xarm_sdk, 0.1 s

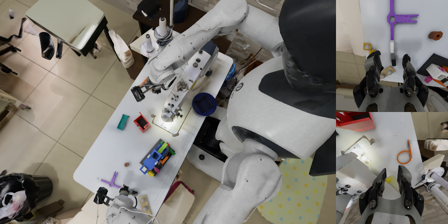R 471 66 219, 23 8 -97, 86 -49 16, 31. L 342 615 73, 24 6 -97, 18 -98 -2, 55. Camera 237 308 1017, 12 -21 -97, -87 -50 0
right.set_servo_cartesian([470.8, 66.1, 218.7, 170.5, -10.7, 61.9])
right.set_gripper_position(218)
left.set_servo_cartesian([341.5, 614.8, 73.2, -179.0, -14.1, 10.3])
left.set_gripper_position(391)

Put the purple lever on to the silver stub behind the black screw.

right.set_servo_cartesian([501.5, 20.5, 167.4, 169.3, -13.3, 60.1])
right.set_gripper_position(227)
left.set_servo_cartesian([341.7, 614.9, 73.3, -178.9, -14.1, 10.2])
left.set_gripper_position(393)
